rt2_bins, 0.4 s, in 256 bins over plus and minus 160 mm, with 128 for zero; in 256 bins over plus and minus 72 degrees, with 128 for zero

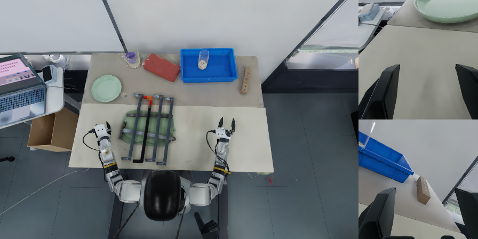R 373 -304 126, 98 -16 13, -20 -83 52, 55. L 330 403 77, 84 44 -33, 39 -90 -19, 51. Camera 74 -50 1030, 30 1 -95, 5 -100 0

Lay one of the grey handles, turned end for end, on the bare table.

0 112 172 159 82 110 152 83 132 92 142 121 135 115 99
